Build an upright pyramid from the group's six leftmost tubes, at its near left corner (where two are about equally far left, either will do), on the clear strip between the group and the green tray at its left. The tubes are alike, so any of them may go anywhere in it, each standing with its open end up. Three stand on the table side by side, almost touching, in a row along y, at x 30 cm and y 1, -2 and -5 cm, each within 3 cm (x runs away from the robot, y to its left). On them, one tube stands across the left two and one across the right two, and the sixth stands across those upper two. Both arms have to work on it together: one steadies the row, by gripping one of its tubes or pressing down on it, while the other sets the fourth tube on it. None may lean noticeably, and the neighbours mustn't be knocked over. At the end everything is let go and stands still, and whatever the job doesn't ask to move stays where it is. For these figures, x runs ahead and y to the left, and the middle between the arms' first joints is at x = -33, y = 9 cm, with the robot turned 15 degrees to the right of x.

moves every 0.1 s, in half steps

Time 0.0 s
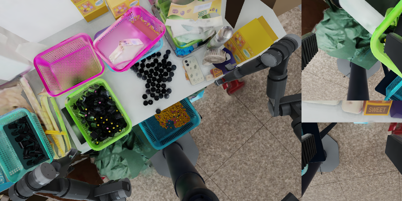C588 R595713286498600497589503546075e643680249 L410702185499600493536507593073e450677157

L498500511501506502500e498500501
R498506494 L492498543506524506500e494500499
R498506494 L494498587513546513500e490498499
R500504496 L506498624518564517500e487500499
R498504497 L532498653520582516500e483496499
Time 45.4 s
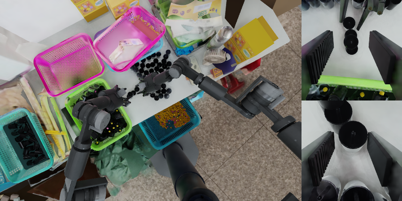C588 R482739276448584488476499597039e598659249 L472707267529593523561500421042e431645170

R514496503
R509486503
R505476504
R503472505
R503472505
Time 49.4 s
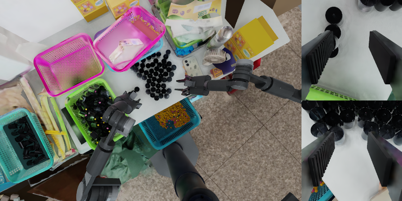C588 R537720280448584511520499598039e661660260 L482722262516596523580501440042e442659168

L569548477500472504500e555560486
L571542478501470502500e557558482
L572534479504470500500e559554481
L572524479506470498500e557552478
L569514482507470496500e555546479
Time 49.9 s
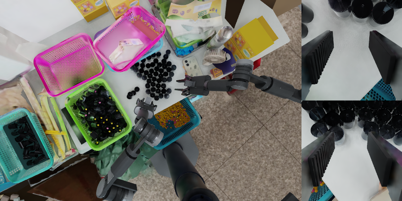C588 R537720280448584511520499598039e661660260 L497731258507595529593504465042e455672164

L564506485507472493500e551540479
L555502486507476493500e545534478
L546498490506480494500e539526482
L533498493506486494500e527518487
L521498496502492496500e515512490
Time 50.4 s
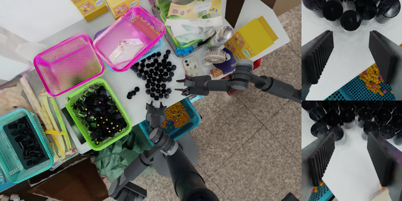C588 R537720280448584511520499598039e661660260 L510730256504593537599500487042e466680160

L507500496e508504497
L504498500
hold
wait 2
L493510504
L488520508
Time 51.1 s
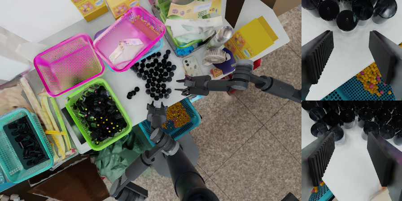C588 R537720280448584511520499598039e661660260 L510731256505593537599500488042e467680159

L485524507
L491518504
L497520502
L499526503
L498526501
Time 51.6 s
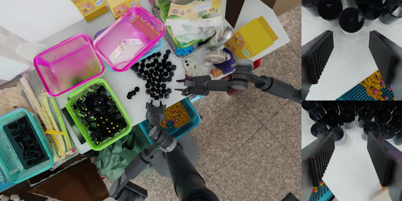C588 R537720280448584511520499598039e661660260 L509737257505593537599500488042e466681159

L499522503
L503520505
L502510511
L502500518
L503498519
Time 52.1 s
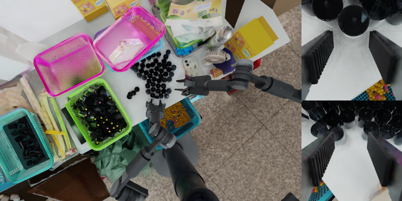C588 R537720280448584511520499598039e661660260 L509741259504593537599500488042e467681159

L502498518
L501498513
L503498508
L502500503502500499480e491494504
L500500500500500500480e489496502
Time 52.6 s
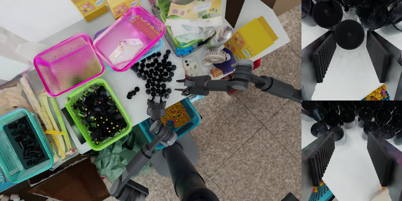C588 R537720280448584511520499598039e661660260 L510741262505593537599500488031e468679161

L496500500499502503487
hold
hold
hold
L499494498
L497488495
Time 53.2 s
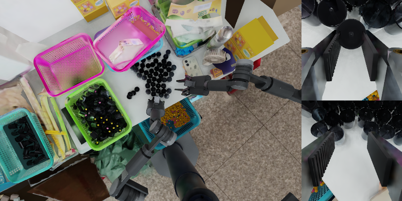C588 R537720280448584511520499598039e661660260 L509740262504593537599500488025e467678161

L498480497
L500474500
L501470502
L500470500
L500470500
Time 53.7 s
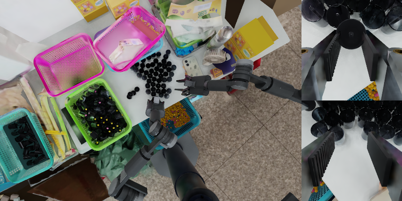C588 R537720280448584511520499598039e661660260 L508734261504593537599501487025e466677162

L503478501
L503478501
L502474499e488486510
L501470502e486484511
L498468504
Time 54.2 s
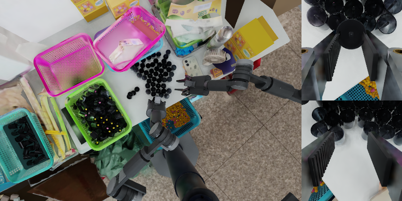C588 R537720280448584511520499598039e661660260 L510727261504593537599500487025e465674165

L501470502
L501478502
L500490500
hold
hold
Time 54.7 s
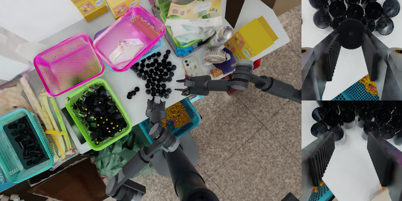C588 R537720280448584511520499598039e661660260 L509723261504593537599501487025e465673166

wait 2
L497502502e496500500
L485510507498508501500e487496501
L472516511497518502500e474488505
L455520515495522503500e462482508
L441520519495526503500e456474509
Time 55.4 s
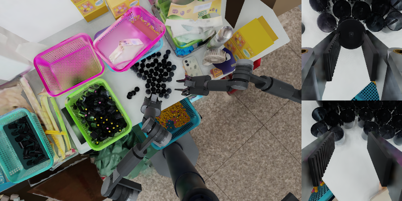C588 R537720280448584511520499598039e661660260 L504727263509594533596501472025e459670167

L431516523495526503500e452470510
L425512527497526502500e449464509
L422502531502526499500e446464509
L422494531503522498500e448464505
L427492528503518498500e456464505
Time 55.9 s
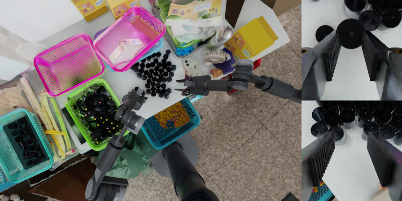C588 R537720280448584511520499598039e661660260 L487729270518594530585500448025e446661169

L436486527505514497500e463468505
L449486521503510498500e471476502
L468490513502504499500e485484503
L487494506e493494500
hold
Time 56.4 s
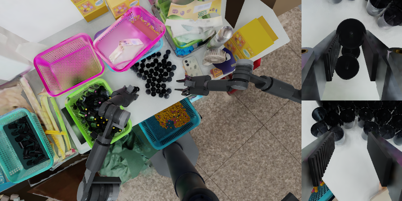C588 R537720280448584511520499598039e661660260 L478726274521593530582500443025e441657169

hold
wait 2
L501512494
L501522487
L499514491
L498512494
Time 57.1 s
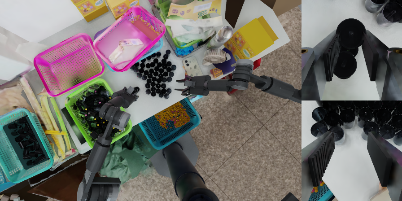C588 R537720280448584511520499598039e661660260 L478728272522593531582500443025e440659168

L500514496
L500512496
L499510498
L497506499
hold
